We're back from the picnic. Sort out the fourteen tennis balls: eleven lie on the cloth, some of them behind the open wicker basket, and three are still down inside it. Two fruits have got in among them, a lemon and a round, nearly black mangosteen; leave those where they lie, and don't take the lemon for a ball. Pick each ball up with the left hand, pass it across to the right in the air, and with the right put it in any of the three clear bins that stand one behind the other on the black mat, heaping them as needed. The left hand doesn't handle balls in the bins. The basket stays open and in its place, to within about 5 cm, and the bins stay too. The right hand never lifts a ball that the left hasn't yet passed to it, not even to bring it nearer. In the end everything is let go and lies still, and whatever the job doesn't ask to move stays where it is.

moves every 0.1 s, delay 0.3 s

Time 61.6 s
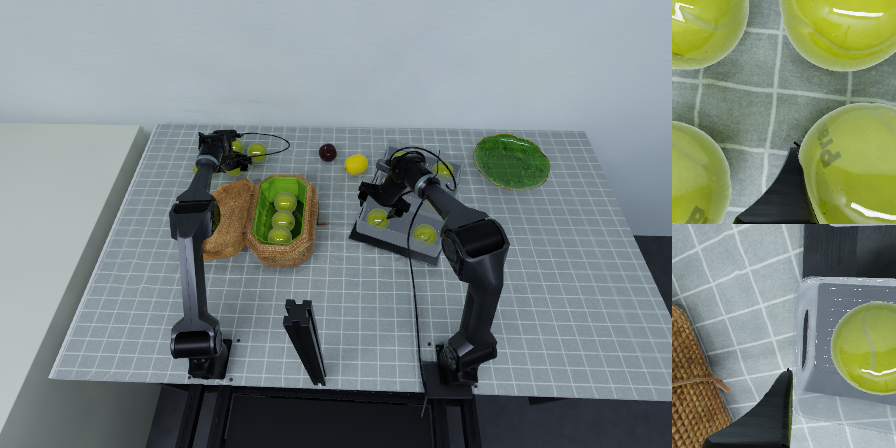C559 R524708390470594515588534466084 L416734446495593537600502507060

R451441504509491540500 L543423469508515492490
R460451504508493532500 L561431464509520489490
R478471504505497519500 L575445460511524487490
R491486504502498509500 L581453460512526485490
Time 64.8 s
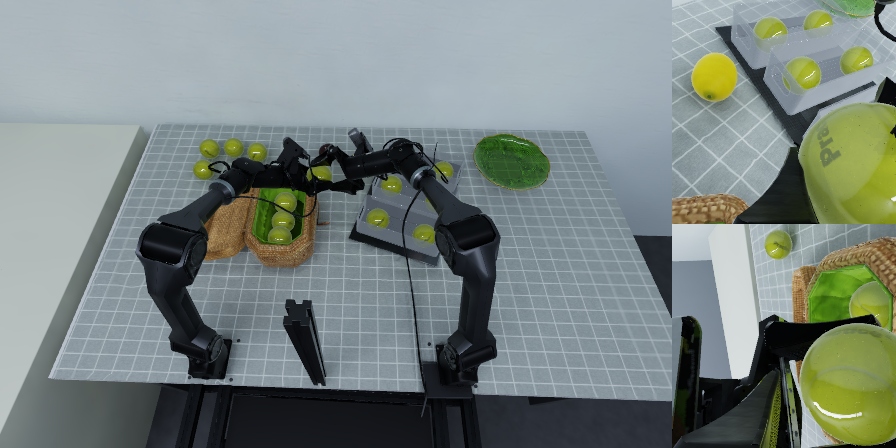C559 R487686398416552517550586487091 L494688397576554536556473422060

R497500501500502500460
R497501501500501500460
R497501500499501500468
R497501500499501500469
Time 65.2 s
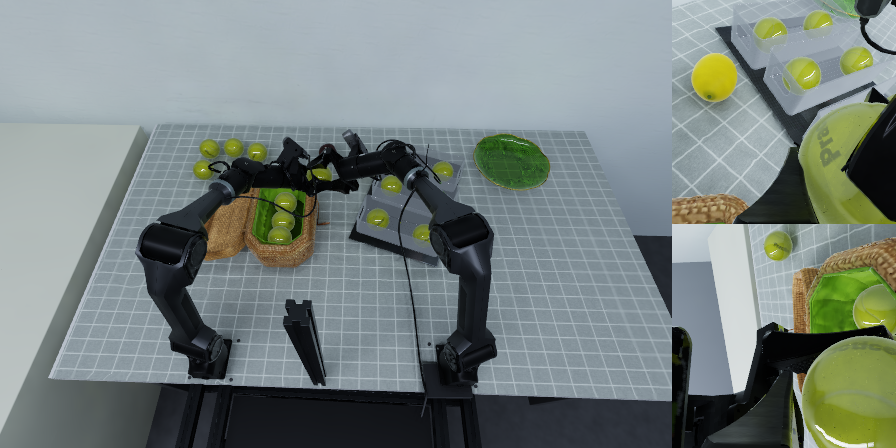C559 R485687399416551518550586486063 L494688397576554536556473422060

R497501500499501500469
R498501500 L500500500500500500532
R498501500 L500500500500500500532
L500500500500500500526
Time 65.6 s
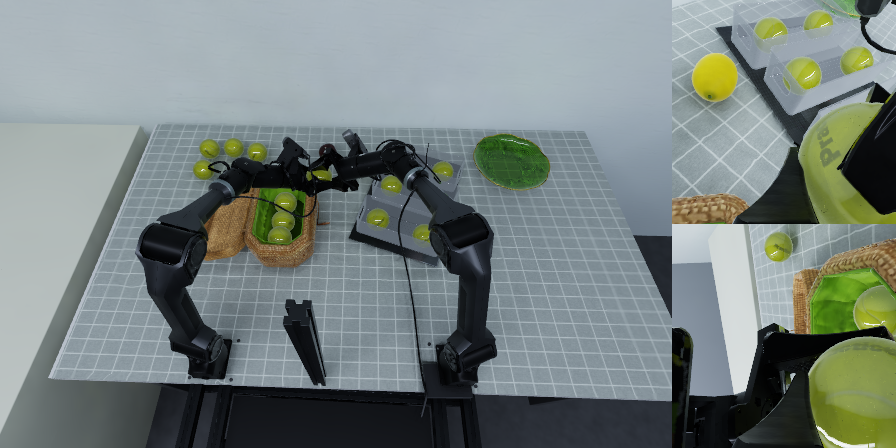C559 R485687399416551518550586487061 L494688397576554536556473422060

L500500500500500500507
R515498501 L488493494
R528498501 L477486488
R550500510503502494490 L450490491500498501500
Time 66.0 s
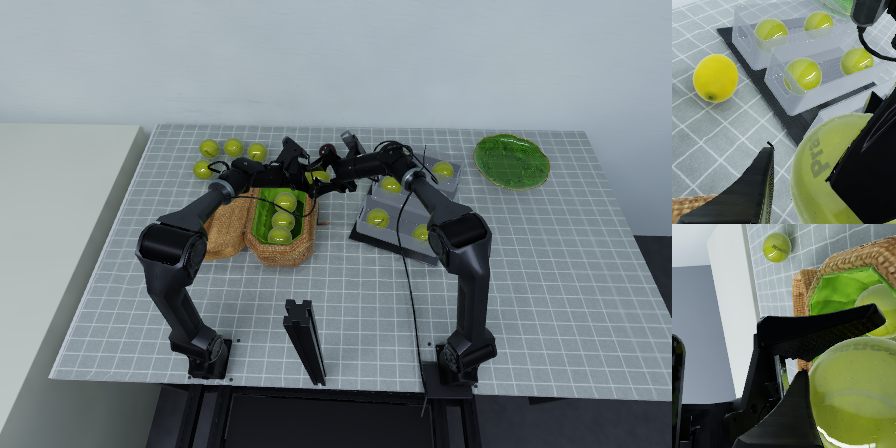C559 R484688399416552518549585484061 L494688397576554536556473422091

R567501519505504489490 L430499495499498503500
R577504530508507481490 L416513504498496505500
R581508536509509475490 L413521510498496507500
R581509542510512470490 L413526514498495508500
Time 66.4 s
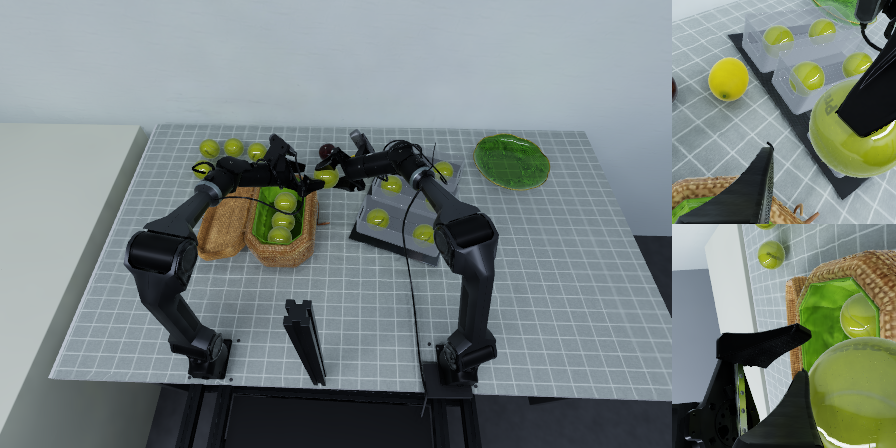C559 R499688403421557523555583485061 L476684398574554541560474424091

R581509544511513467490 L414531518498495509500
R581513546511515465490 L414532521498494509500
R581516548512516463490 L415533523498493509500
R582518551513517462490 L416534524498493509500
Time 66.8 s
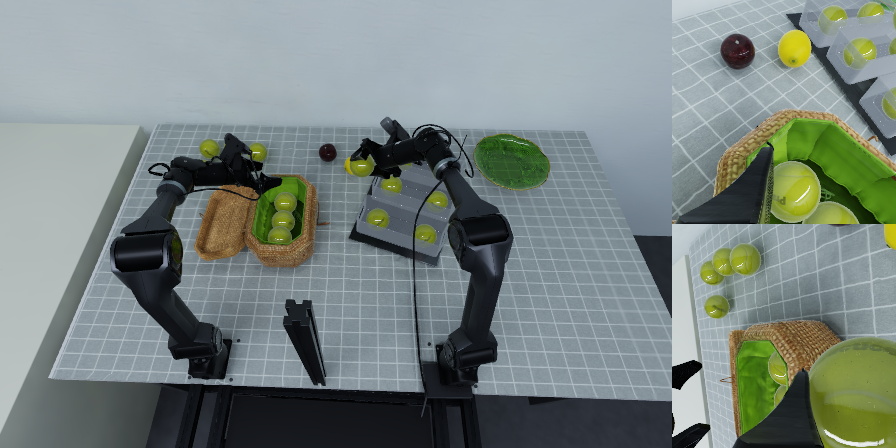C559 R521690414442573536573566486061 L451689403567559546568478430091

R582517552514517462490 L416535525498492510500
R580518551513517463490 L417536526498492510500
R578519550513517464490 L417537527497492510500
R562520539511513471490 L419539529497491509500
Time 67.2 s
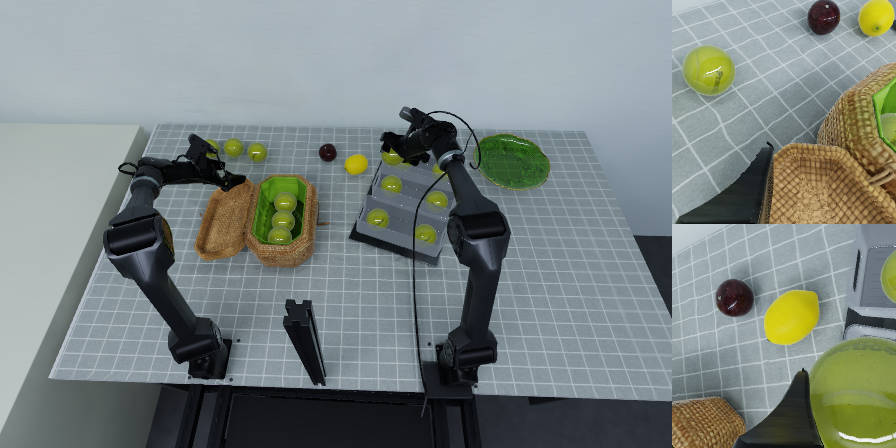C559 R545697429481583552591534478061 L422699414555565553577486438091

R547520529509510477490 L421541530497491509500
R529511516507506486490 L440538528497492507500
R517502509504503492490 L457535525498494506500
R509497504503501496490 L477524515498497503500
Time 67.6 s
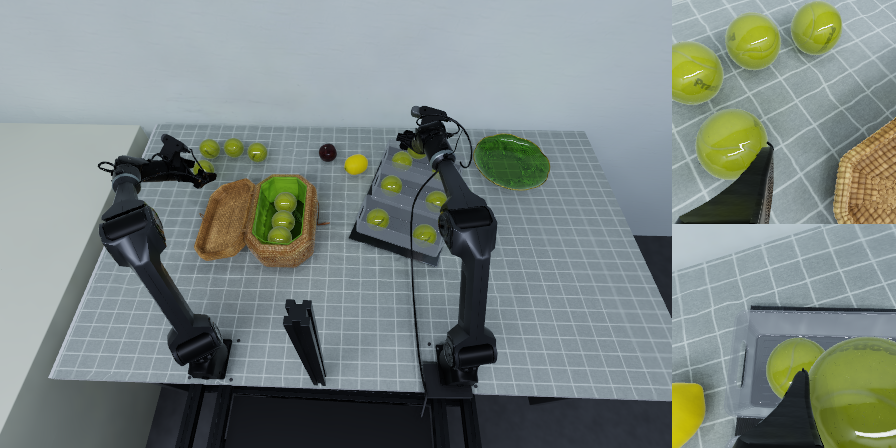C559 R567706442519578560594503466061 L394712426541571558584494446091

R506497502 L489514507
R506498501 L496507502
R506498501 L498505500
R505499500 L498505500
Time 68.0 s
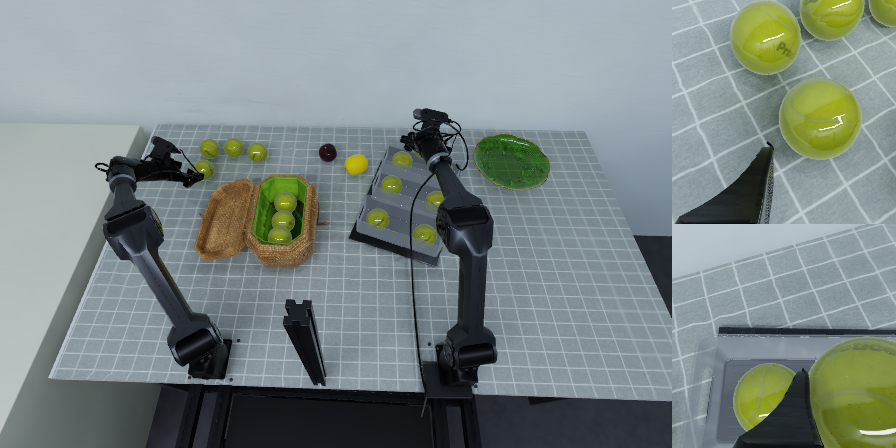C559 R569706444523575562593501464061 L387719431537572558586496449091

R503498500 L498506500
R503499499 L499505500
R502498499 L499503499
R502498500
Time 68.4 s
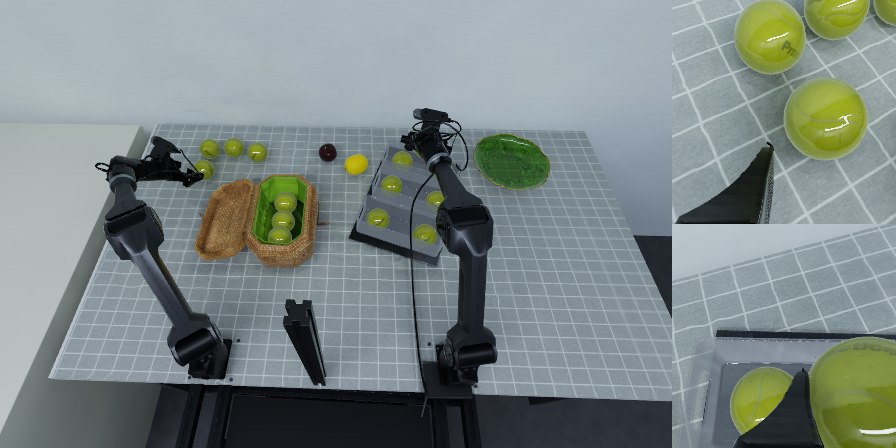C559 R569706444524575562594500465061 L386719431537573558586497449091

R501498500
R501498500
R501498500
hold
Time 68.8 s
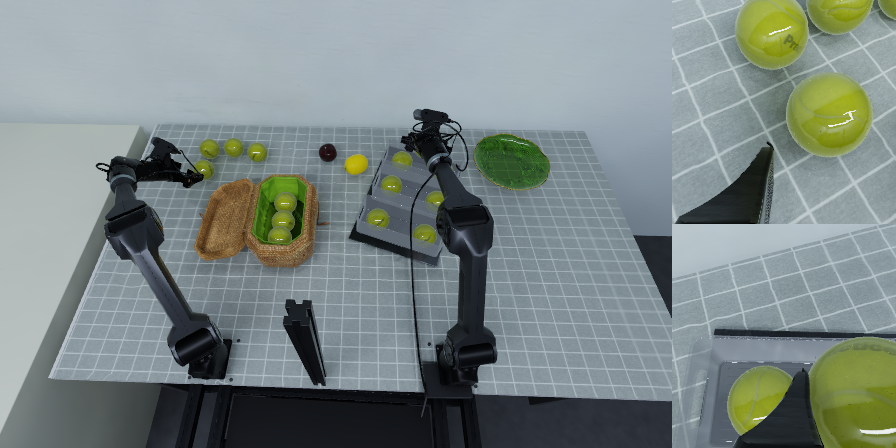C559 R570707444524575562594499465061 L386720431536573557586497450091

hold
hold
hold
hold
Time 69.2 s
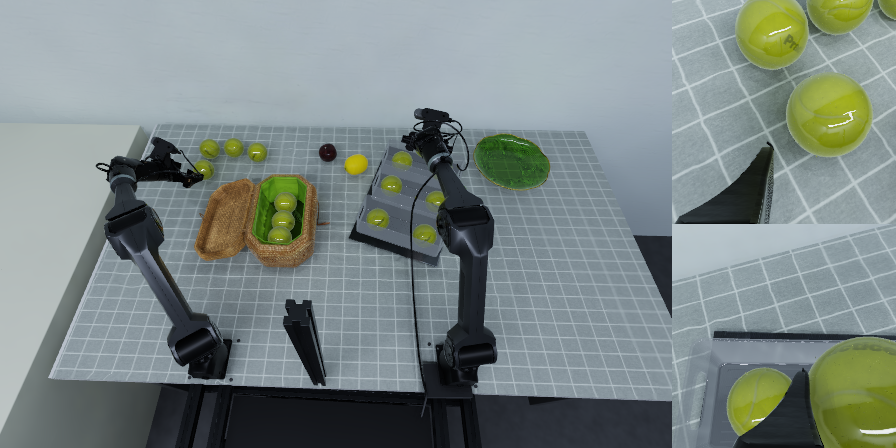C559 R570706444524574562593500464061 L386720431536573558586497450091

R501512500498500501490 L503507506
R503525501497500501490 L506513512
R503535501496500501490 L511523520
R501543500496500502490 L516529526
R500539499497500501490 L518526525
R499531500 L516521521
R499519501 L511514516
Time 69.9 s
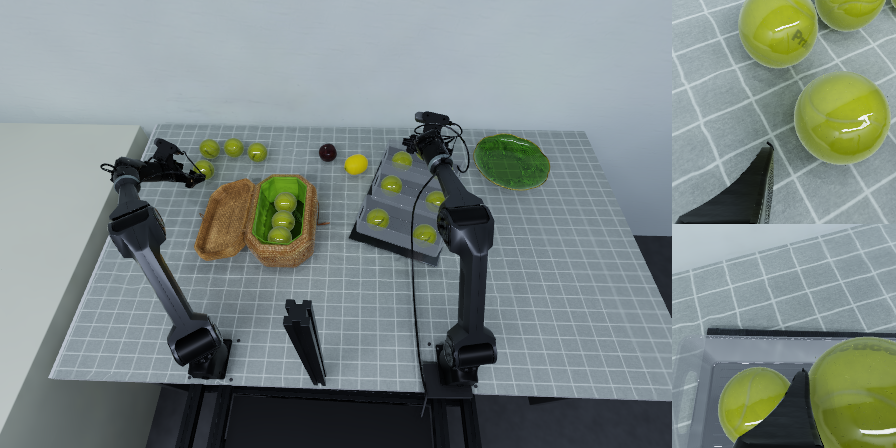C559 R571713444523576561594499465061 L387726436536573557586496450091

R500510501 L507510513
R500506500499500500518 L505506508
R500506499499500500518 L503503504
R500506499499500500514 L502501502
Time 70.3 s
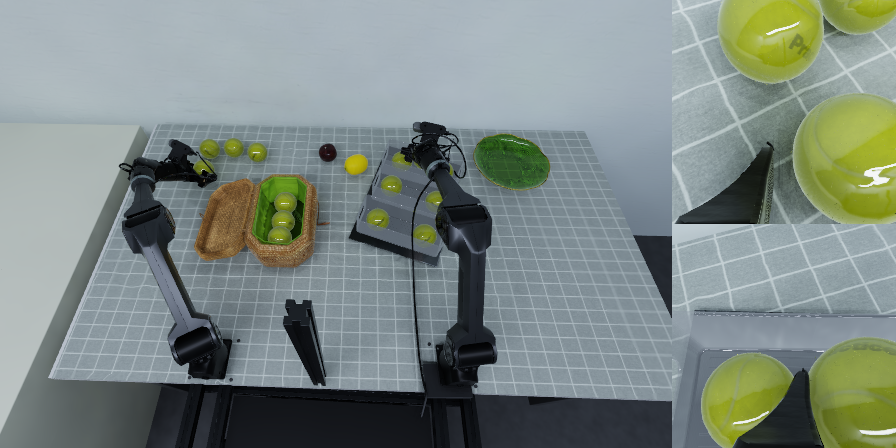C559 R571719444523576561594500465061 L392733441537573557586496449091

R500506499 L502500502
R500494498 L502500502501500501460
R500481498 L502499502501500501460
R485466486497498506500 L503500501500500501460
